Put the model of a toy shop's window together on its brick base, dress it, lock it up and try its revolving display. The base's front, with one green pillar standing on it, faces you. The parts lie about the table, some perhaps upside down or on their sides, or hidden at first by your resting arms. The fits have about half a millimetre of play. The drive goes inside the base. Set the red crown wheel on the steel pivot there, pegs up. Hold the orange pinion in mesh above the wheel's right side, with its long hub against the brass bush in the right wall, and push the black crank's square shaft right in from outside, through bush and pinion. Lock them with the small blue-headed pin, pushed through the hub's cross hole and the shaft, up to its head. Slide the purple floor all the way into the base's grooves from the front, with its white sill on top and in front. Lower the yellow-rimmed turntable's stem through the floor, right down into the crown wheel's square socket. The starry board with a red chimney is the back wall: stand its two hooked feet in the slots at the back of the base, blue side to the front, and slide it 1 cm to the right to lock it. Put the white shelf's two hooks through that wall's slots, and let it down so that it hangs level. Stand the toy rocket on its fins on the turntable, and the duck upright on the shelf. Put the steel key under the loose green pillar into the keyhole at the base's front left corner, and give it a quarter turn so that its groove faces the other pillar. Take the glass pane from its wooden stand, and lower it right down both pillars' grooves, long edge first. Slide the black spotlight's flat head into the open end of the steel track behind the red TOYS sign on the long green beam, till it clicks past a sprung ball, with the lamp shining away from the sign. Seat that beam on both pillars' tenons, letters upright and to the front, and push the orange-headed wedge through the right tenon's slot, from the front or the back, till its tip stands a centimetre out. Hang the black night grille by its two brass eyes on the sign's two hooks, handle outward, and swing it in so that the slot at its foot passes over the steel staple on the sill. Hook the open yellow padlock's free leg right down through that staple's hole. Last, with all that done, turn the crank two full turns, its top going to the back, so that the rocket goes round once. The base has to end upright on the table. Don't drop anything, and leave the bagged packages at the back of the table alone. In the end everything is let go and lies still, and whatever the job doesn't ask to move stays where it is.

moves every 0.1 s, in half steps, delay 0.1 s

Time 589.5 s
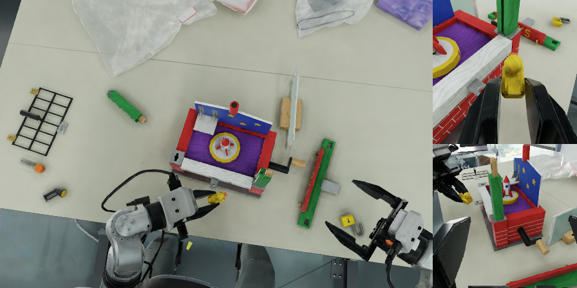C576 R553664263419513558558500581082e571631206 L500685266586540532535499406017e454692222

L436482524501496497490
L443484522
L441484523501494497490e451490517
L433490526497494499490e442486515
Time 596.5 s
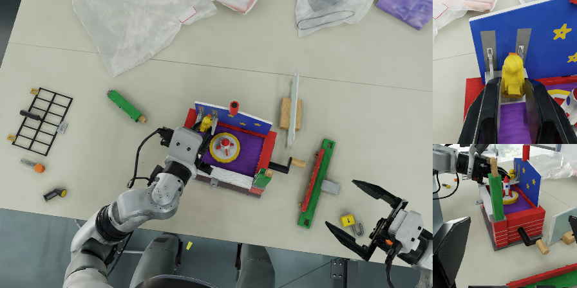C576 R553664263419513558558500581082e571631206 L497683302540535585591499458017e444683246

L497510502
L497506502
L497502502
L497502502
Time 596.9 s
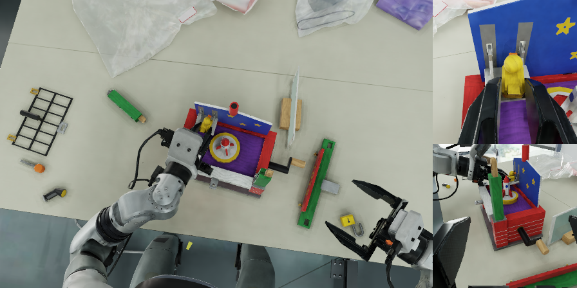C576 R553664263419513558558500581082e571631206 L497684302540535585591499458017e444683245

L497502502
hold
hold
hold
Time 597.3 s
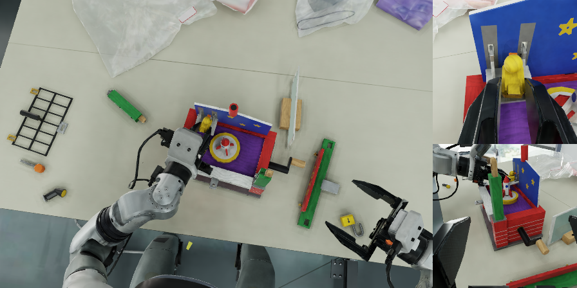C576 R553664263419513558558500581082e571631206 L497684302539535585591499459017e443683245

L499500498500498500526
L499500498498498501526
L500500500500500500521
hold
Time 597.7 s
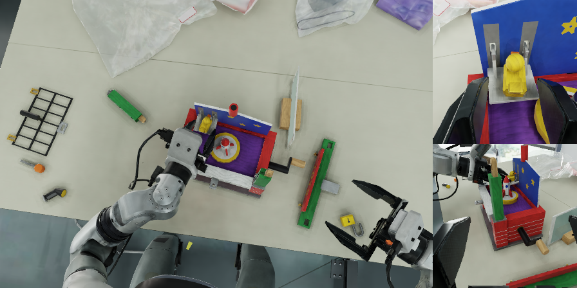C576 R553664263419513558558500581082e571631206 L497684302538535586592500460042e444683245

L503496501
hold
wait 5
L493492486
L485484471
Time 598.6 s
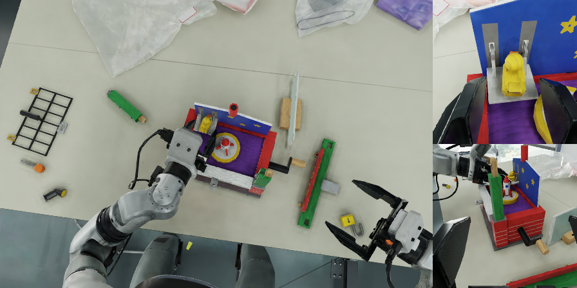C576 R553664263419513558558500581082e571631206 L497684302538534586591500459042e443683245

L483478461
L483476458
L475482474498494501500
L467490487496486501500
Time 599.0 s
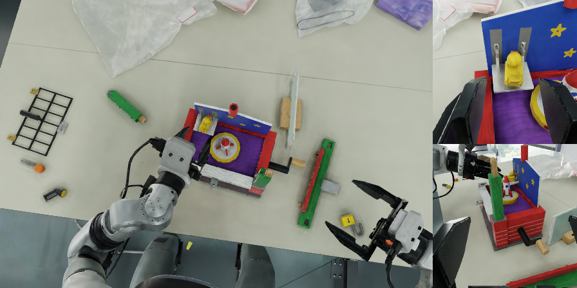C576 R553664263419513558558500581082e571631206 L493679296538533586592499460042e443684243

L446496506490472500500
L430498514487464499500
L419498524487460499494
L417500528487458499494
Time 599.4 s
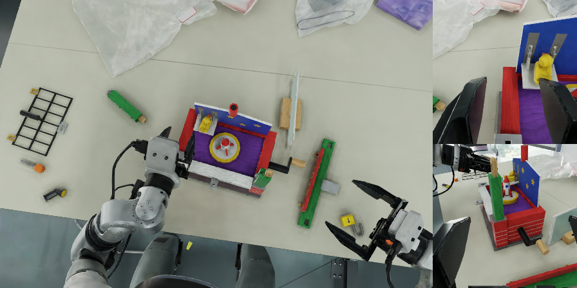C576 R553664263419513558558500581082e571631206 L483677299520537591598497479040e443684243

L446504520490472500500
L445508523489472498500
L439510527487468499500
L450508522490474500500
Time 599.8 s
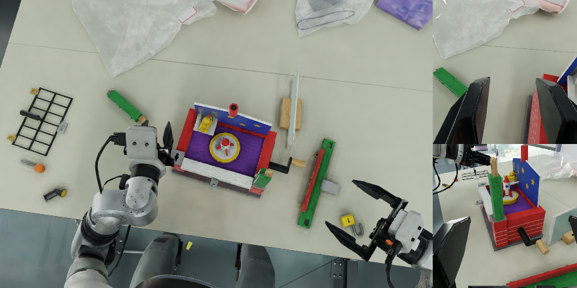C576 R553664263419513558558500581082e571631206 L473677303505541591600495497037e443683245

L448512523490472500500
L440514529489468498500
L431520537487458499500
L429524539487454499500
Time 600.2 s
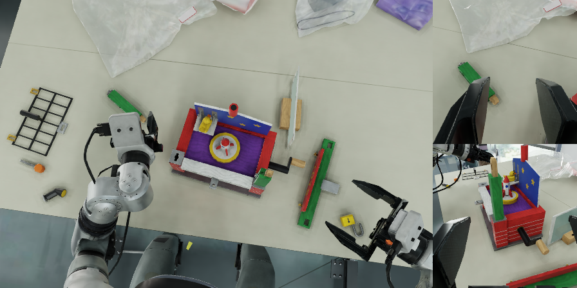C576 R553664263419513558558500581082e571631206 L463678309487547587598494518037e444682247

L437532536486454500500
L443536534487454499500
L455544530486454500500
L464550529488454501500
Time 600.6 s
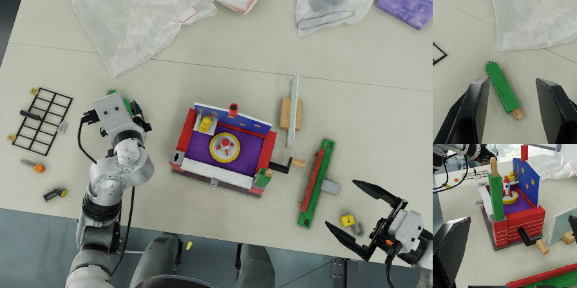C576 R553664263419513558558500581082e571631206 L453684315465554577589494544037e448681250

L481556522487456502500e557500512
L490556517489460502500e560500510
L494542509492470503500
L490530507495476506500
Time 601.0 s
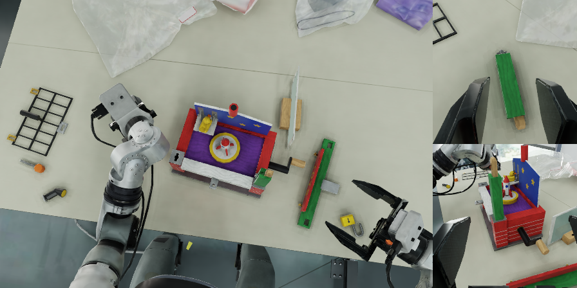C576 R553664263419513558558500581082e571631206 L452694318450560562576497564037e456680252

L503524505496484505500
L509520503498488504500
L509516503501490504500e532498500
L511510505501492504500e533496499
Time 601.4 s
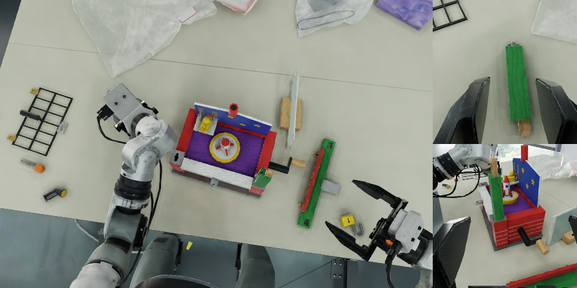C576 R553664263419513558558500581082e571631206 L452698318444562556570499571037e460680253

L508510504501492504500
L499506506499492506500
L506508505501494504500
L508502504
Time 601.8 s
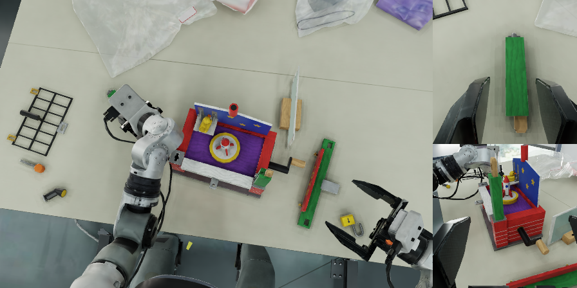C576 R553664263419513558558500581082e571631206 L453701319441563551566500575037e464679253

L508498504
L506492505e513496501
L506492505e513496501
L503490505
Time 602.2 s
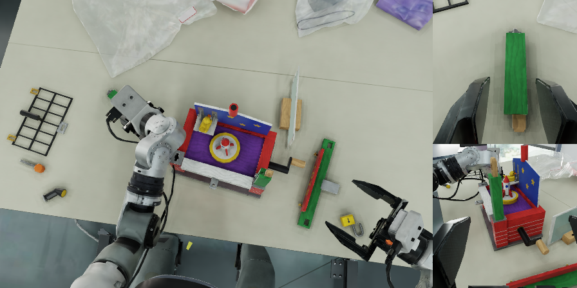C576 R553664263419513558558500581082e571631206 L454703318441563550565500576037e465679253

L502486506
L505490504
L504494502
L501496502
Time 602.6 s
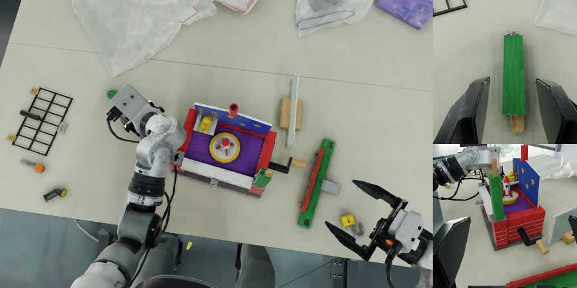C576 R553664263419513558558500581082e571631206 L453702319440561552565500576037e465679253

hold
hold
hold
hold
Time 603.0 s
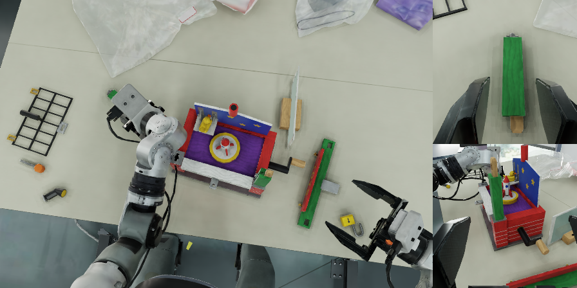C576 R553664263419513558558500581082e571631206 L453701319440561552566500576037e465679253

L493520507499500498508
L487540516499500498508
L481548518497498499505
L480544516
L480534514
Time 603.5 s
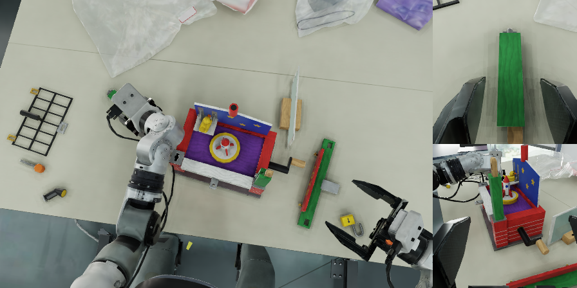C576 R553664263419513558558500581082e571631206 L452707322441562552566500575044e465678254

L480528514
L486516507
L491508501
L494502499
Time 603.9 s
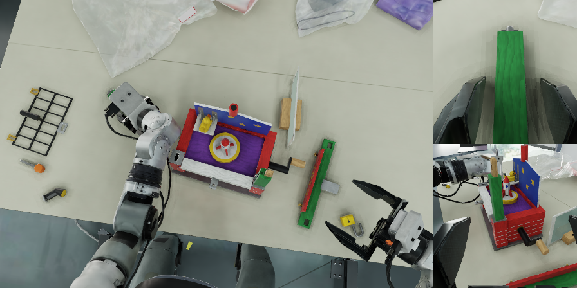C576 R553664263419513558558500581082e571631206 L450710324441562551566500575044e464676256

L494502499
L494502499499500498460
L494502499499500498460
L497502499499500498469
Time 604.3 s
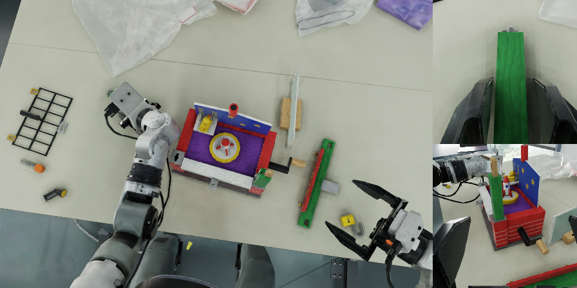C576 R553664263419513558558500581082e571631206 L449710324441562552566500575022e464676256

L499504498499500498479
L499504498499500498479
L499502498500500500479
L501472497
L502442499
L501448502
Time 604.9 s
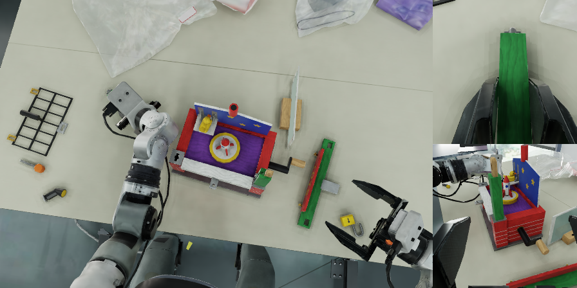C576 R553664263419513558558500581082e571631206 L449708324441562551566500575022e463676256

L501472502
L501488502
L502492503
L502494503
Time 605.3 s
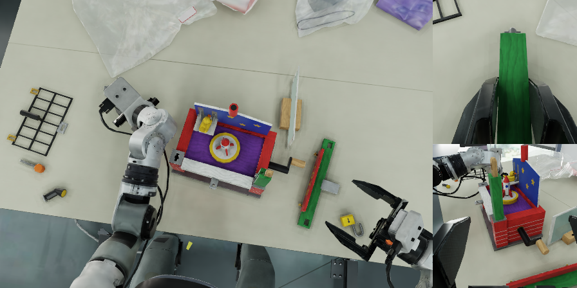C576 R553664263419513558558500581082e571631206 L449704323441562551566501575022e463676256

L501494502
L501496502
L501496502
L501496502
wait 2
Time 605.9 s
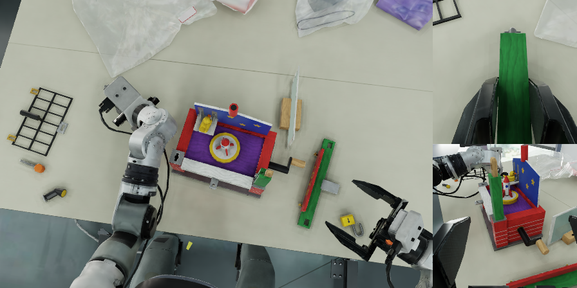C576 R553664263419513558558500581082e571631206 L449703324441562552566500575022e463676257

hold
L474464511498502501490
L447428522495504503490
L444422521486514507490
L461442510475524510490
L475466503467532513490
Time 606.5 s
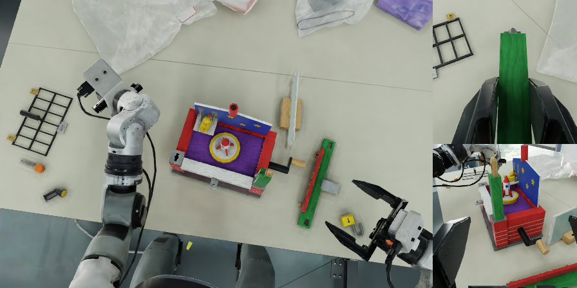C576 R553664263419513558558500581082e571631206 L441691327441561552569505572022e458670261

L481470501469534514490
L486476500467534515490
L487480499467534515490
L489482498467534515490
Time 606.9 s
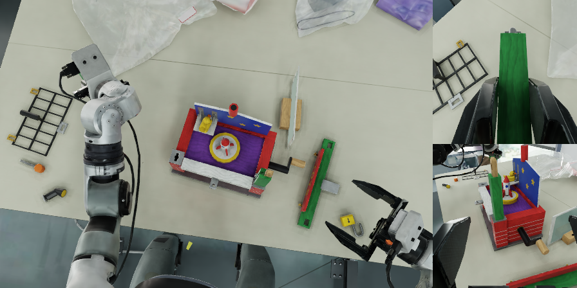C576 R553664263419513558558500581082e571631206 L437683328445565552581525554022e453662265

L489484495464532515490
L491486494464532515490
L489486491465532517490
L488488489465532517490
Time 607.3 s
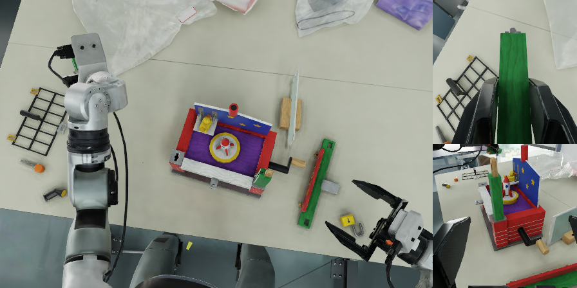C576 R553664263419513558558500581082e571631206 L435679328449569551586538534022e450653268

L489488488466532518490
L488488486466530518490
L487490485468528520490
L487488485468528520490
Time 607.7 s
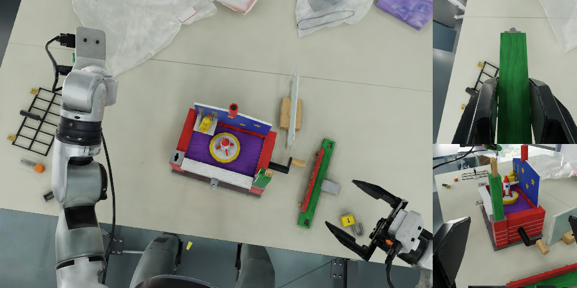C576 R553664263419513558558500581082e571631206 L435675327454573549587549508022e448643269

L487490485466528521490
L484490484467528523490
L484488487469526521490
L485488486470526520490
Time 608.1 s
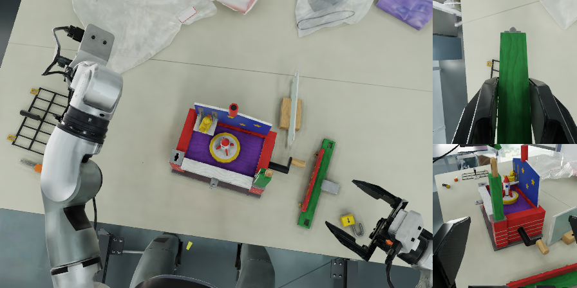C576 R553664263419513558558500581082e571631206 L434672324455578543579557478022e449635268

L491484487471528522490
L493488486471530522490
L494486487473530521490
L497484488474528518490
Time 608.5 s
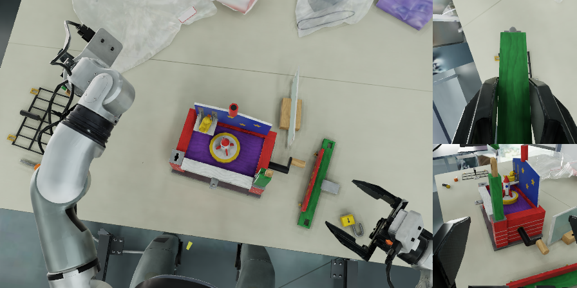C576 R553664263419513558558500581082e571631206 L435669322455580539567559456022e449630267

L499484488474528518490
L502484489474530518490
L504486488474530518490
L507484488474530518490
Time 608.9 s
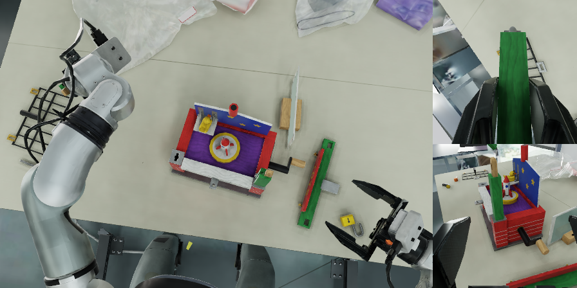C576 R553664263419513558558500581082e571631206 L436667319454582533551555434022e449626266

L508484487475530517490
L509484489476530519490
L512486489475532517490
L515488490475532517490
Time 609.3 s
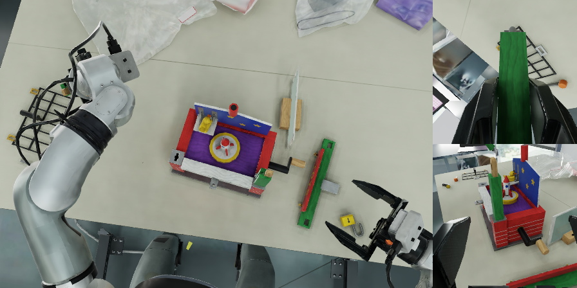C576 R553664263419513558558500581082e571631206 L437666315452583528531546417022e449622264

L517488489475532517490
L518488488476530519490
L521486488475532517490
L521488488477532516490
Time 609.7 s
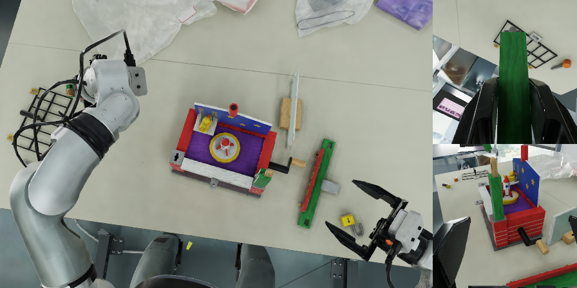C576 R553664263419513558558500581082e571631206 L441664312448582522507530405022e449619263

L524488489477532516490
L526490489477532516490
L526490489475532517490
L536492482477532516490
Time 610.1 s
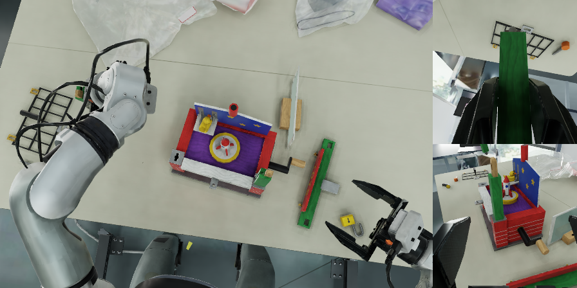C576 R553664263419513558558500581082e571631206 L444664309445581519489516402022e451617262

L546492476477532516490
L558496468485522510490
L566502465493512505490
L572504460e549482491
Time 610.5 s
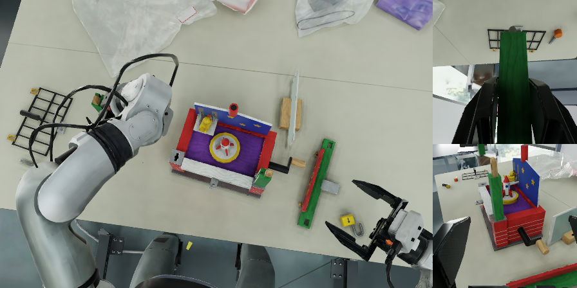C576 R553664263419513558558500581082e571631206 L451664303440578518471500404022e455615261

L552502474504498495490e541484489
L550506473504496495490
L555512470503494493490
L574512464504498495490
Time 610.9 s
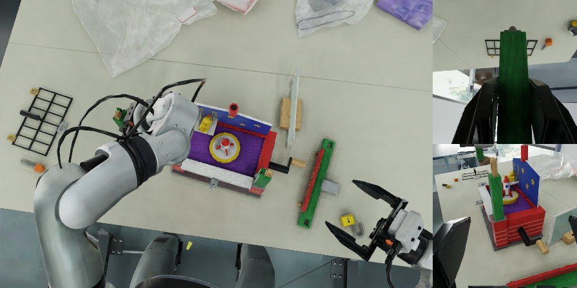C576 R553664263419513558558500581082e571631206 L462665296439577518469498405022e462613260

L556506476505496494490
L551506479503496493490
L550508481503496493490e544500487
L554510480503498493490e551500482
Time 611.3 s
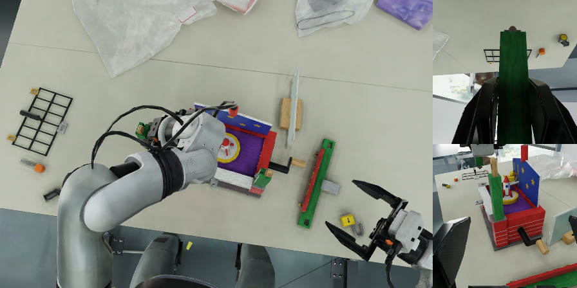C576 R553664263419513558558500581082e571631206 L471667291439577519469498405022e470613258

L546508486503496493490
L535506491503494493490
L533504495504494492490
L527502496504496492490
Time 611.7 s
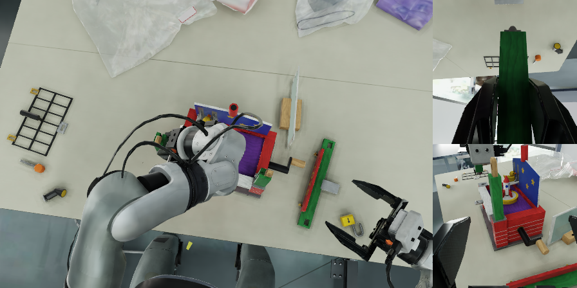C576 R553664263419513558558500581082e571631206 L476669288439577519469499405022e476614256

L519506499503496493490
L516512501501498494490
L516516501501498494490e517506496
L517516503503498493490e517506496
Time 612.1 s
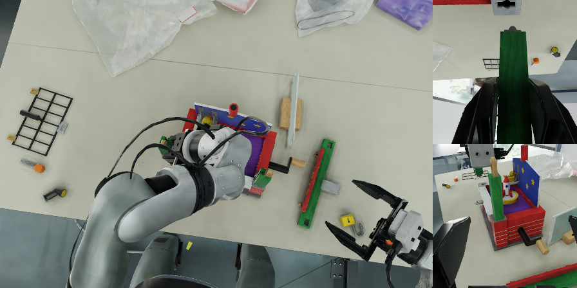C576 R553664263419513558558500581082e571631206 L478670287439577519469499405022e478614256

L514514503503496493490
L512508507503496493490
L509504506503496493490
L509502506501498494490
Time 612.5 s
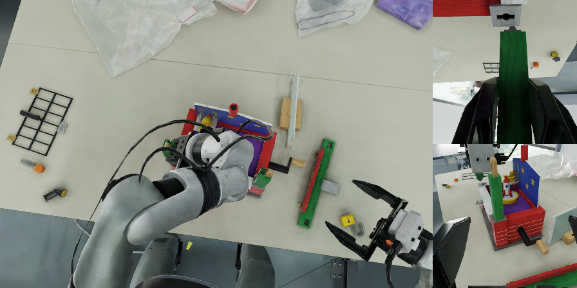C576 R553664263419513558558500581082e571631206 L479672286440577519469500405022e479615255

L509502506501498494490
L509500506
L509500506501498494490
L508500504
